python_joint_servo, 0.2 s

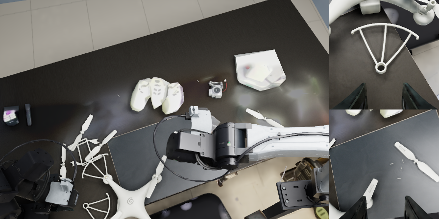R joints 81 100 86 -56 24 79, 128 -62 180, 46 25 -85, 3 -96 -26, 37. L joints -57 38 19 -46 27 38, 22 269 69, -17 -57 -81, -97 22 5, 37. Camera -162 13 1010, 43 -3 -90, -8 -100 -1
right.servo_j([1.418, 1.744, 1.508, -0.984, 0.425, 1.375])
right.gripper.move(0.037)
left.servo_j([-0.995, 0.656, 0.332, -0.804, 0.466, 0.671])
left.gripper.move(0.037)

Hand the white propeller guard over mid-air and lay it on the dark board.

right.servo_j([1.420, 1.747, 1.509, -0.995, 0.426, 1.376])
right.gripper.move(0.036)
left.servo_j([-0.991, 0.653, 0.328, -0.805, 0.481, 0.674])
left.gripper.move(0.036)
